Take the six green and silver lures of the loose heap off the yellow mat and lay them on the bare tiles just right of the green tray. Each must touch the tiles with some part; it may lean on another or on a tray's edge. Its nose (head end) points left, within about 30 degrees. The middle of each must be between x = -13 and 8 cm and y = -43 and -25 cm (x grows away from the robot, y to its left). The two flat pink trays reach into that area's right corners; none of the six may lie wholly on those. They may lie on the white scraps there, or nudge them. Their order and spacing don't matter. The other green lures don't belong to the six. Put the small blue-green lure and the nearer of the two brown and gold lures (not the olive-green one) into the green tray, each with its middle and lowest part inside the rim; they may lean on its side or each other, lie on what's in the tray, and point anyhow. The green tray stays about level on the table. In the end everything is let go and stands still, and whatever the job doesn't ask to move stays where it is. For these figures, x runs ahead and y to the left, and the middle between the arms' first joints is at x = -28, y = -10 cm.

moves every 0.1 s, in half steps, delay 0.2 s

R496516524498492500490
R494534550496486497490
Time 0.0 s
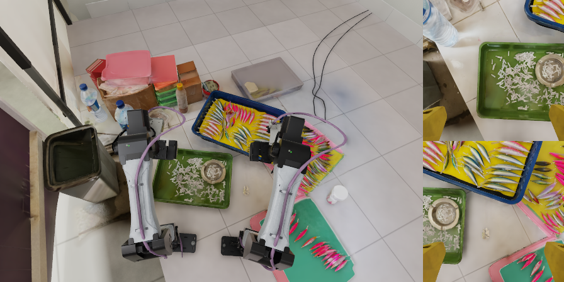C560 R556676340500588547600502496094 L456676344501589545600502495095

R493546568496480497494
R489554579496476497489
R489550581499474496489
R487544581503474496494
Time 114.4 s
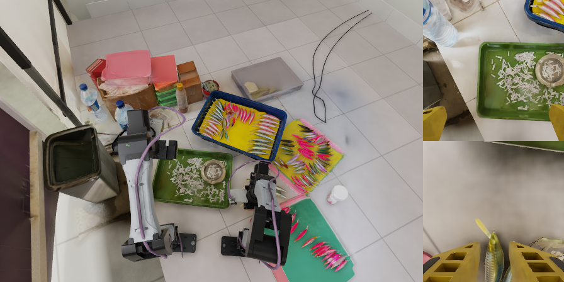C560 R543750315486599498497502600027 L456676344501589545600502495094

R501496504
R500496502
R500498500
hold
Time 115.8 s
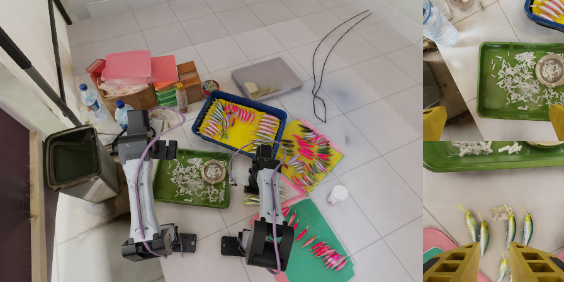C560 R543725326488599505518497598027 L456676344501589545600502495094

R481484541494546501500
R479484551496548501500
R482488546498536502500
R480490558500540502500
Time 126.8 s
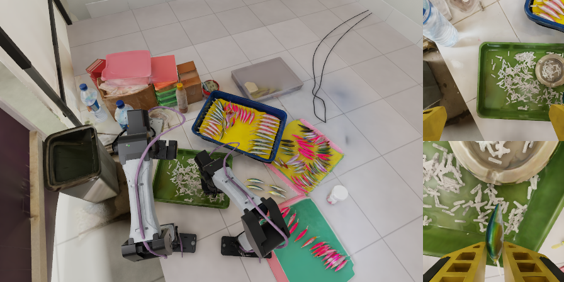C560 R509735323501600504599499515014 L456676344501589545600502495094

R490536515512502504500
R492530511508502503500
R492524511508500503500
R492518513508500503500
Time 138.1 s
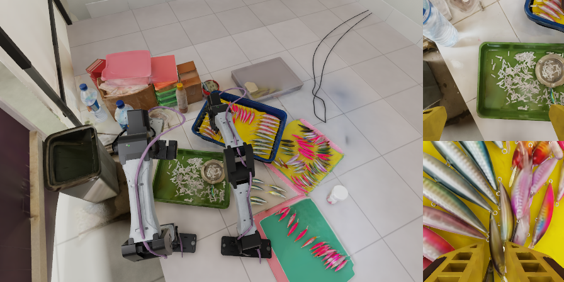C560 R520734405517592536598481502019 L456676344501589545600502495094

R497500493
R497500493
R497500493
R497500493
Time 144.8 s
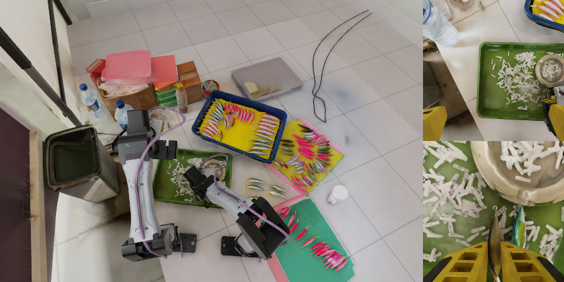C560 R501744325499596528599498511012 L456676344501589545600502495094

R483504532517504507500
R483504530517504507500
R485506528517504507500
R488508526517502505500
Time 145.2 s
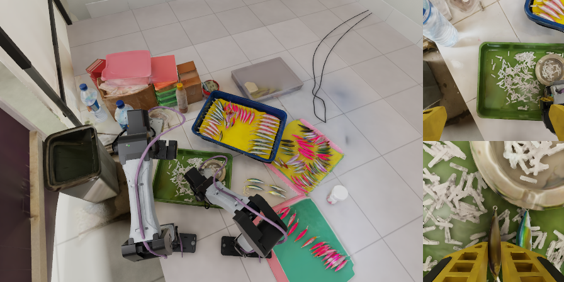C560 R500747326498596528599498511012 L456676344501589545600502495094

R485502528515502505514
R485496528515502505509
R486494526515502505500
R486492526515502507500
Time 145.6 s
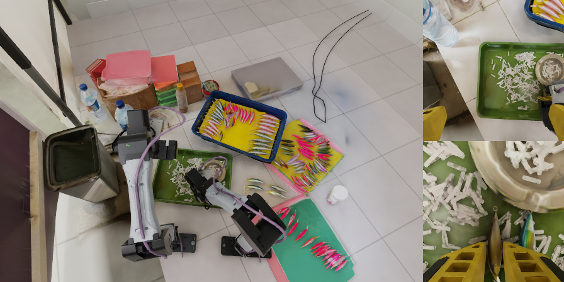C560 R500749326498596529599499511019 L456676344501589545600502495094

R486492526515502507500
R486492526515502505500
R488492522513502504500
R491492519512502504500
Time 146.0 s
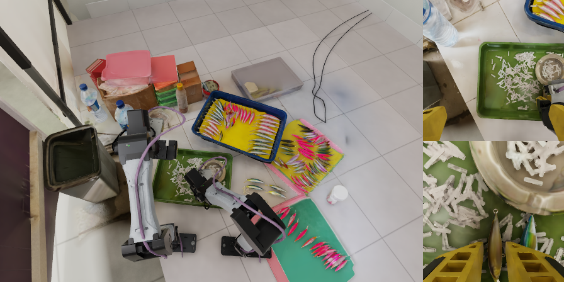C560 R500749327498595530599499511021 L456676344501589545600502495094

R496496512508502503500
R497498506
hold
hold
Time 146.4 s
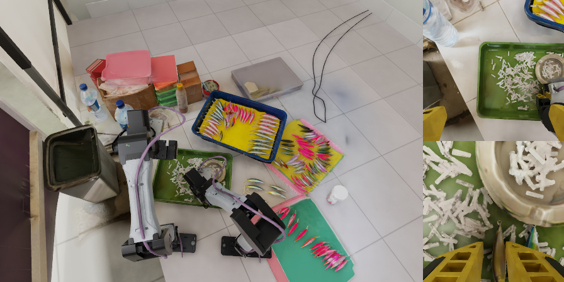C560 R498748329497594535599500510021 L456676344501589545600502495094

hold
hold
R502466498
R504434499
R506396499500500500514
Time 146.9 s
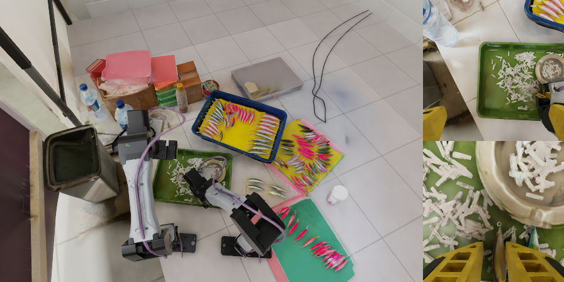C560 R498748329497593536600500510021 L456676344501589545600502495094

R508372503500500502514
R517372497496500497518
R529380486493500495511
R530426481489500492506
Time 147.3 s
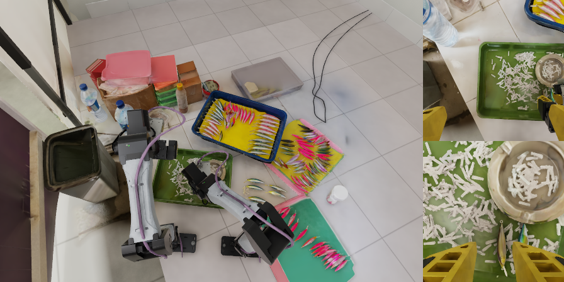C560 R497733331494592539599503510036 L456676344501589545600502495094

R528464478489498492500
R522494479489496492500
R516498486493496495500
R509494493494498497500
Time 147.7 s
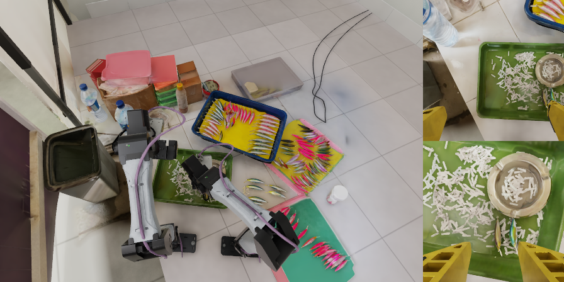C560 R499721331495592538600502509044 L456676344501589545600502495094

R507492495
R503492496
R498492500
R496492501
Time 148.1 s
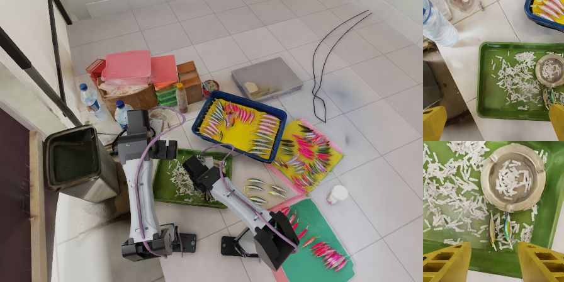C560 R501722329498594535600499509044 L456676344501589545600502495094

R496494501
R498496502
hold
hold
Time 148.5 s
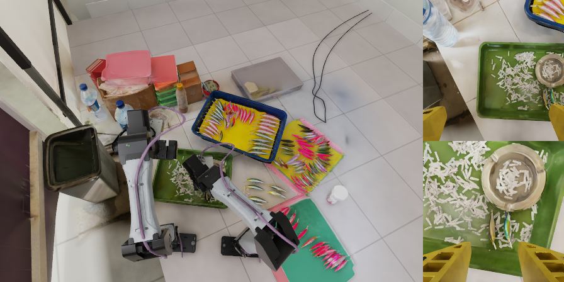C560 R500721329497594535600500510044 L456676344501589545600502495094

hold
hold
hold
hold
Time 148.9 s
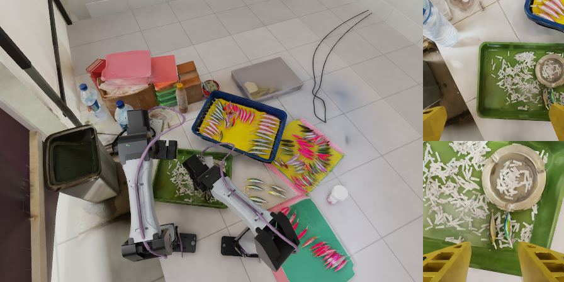C560 R500721329497594535600500510044 L456676344501589545600502495094

hold
hold
hold
hold
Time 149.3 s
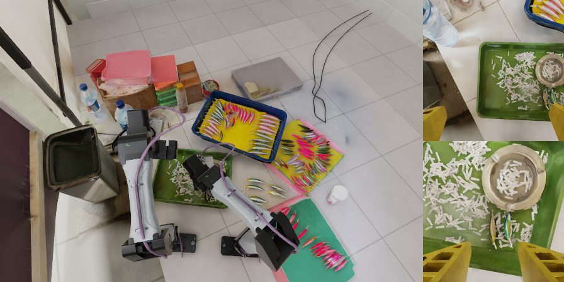C560 R500721329497594535600500510044 L456676344501589545600502495094

hold
hold
hold
hold
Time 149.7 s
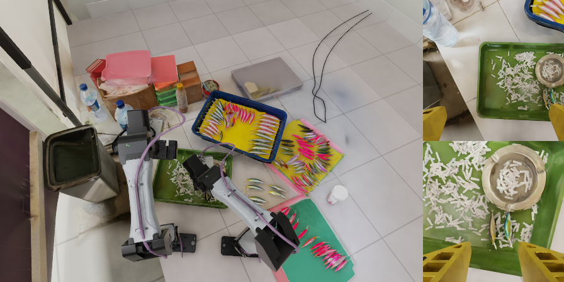C560 R500721329497594535600500510044 L456676344501589545600502495094

done
